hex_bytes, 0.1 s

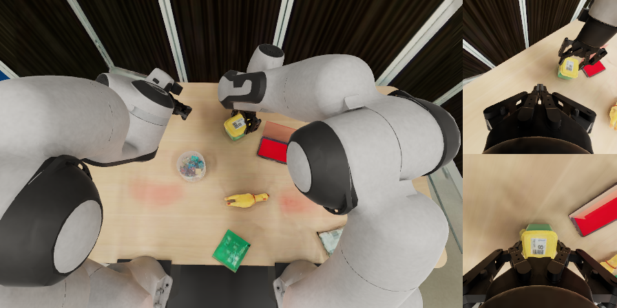R 41 847 454, -21 97 -15, 56 0 -83, 72. L -144 753 457, 44 83 35, 73 -10 -68, 1. Camera 898, 1 93 37, 100 -1 0

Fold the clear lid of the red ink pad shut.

7FA7F47FD80080080000185A87B7DA800800800FFF
